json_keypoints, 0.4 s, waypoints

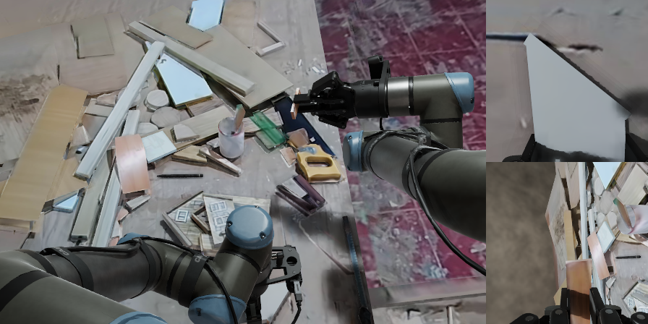R 649 -123 271, 25 92 -31, -8 -30 -95, 21. L 325 -17 11, 1 -4 -100, -99 -11 0, 72. Camera -113 3 990, 64 -1 -77, -1 -100 0
{"right": {"points": [619.3, -232.9, 308.1, 650.7, -116.6, 290.0, 647.3, -128.9, 251.2]}, "left": {"points": [324.4, -12.2, 131.1, 279.4, -21.4, 11.0, 371.1, -11.7, 11.3]}}

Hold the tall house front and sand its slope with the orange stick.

{"right": {"points": [619.4, -232.9, 308.0, 649.8, -119.8, 280.1, 648.1, -125.8, 261.1]}, "left": {"points": [323.6, -11.7, 130.0, 271.1, -21.8, 10.0, 377.6, -10.5, 10.2]}}
